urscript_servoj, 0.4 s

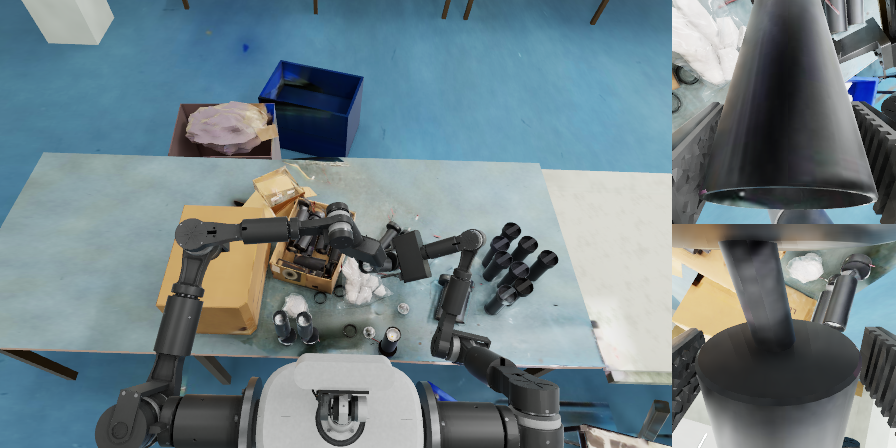R joints -62 94 102 -105 56 124 94, 485 -139 309, 1 79 -61, -91 -25 -34, 68. L joints -18 98 2 -76 -112 69 -52, 450 -88 378, -2 -36 -93, -50 -80 32, 52. Camera -99 28 1436, 55 -1 -84, 2 -100 3
servoj([-1.0766, 1.6328, 1.7775, -1.8269, 0.9805, 2.1708, 1.6339]) # right
rq_move(38) # right
servoj([-0.3146, 1.7057, 0.0403, -1.3238, -1.9557, 1.1992, -0.9113]) # left
rq_move(90) # left

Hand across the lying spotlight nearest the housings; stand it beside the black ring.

servoj([-1.0616, 1.6321, 1.7876, -1.8411, 0.9937, 2.1947, 1.6571]) # right
rq_move(0) # right
servoj([-0.3246, 1.6934, 0.0293, -1.3452, -1.9594, 1.2047, -0.9225]) # left
rq_move(219) # left
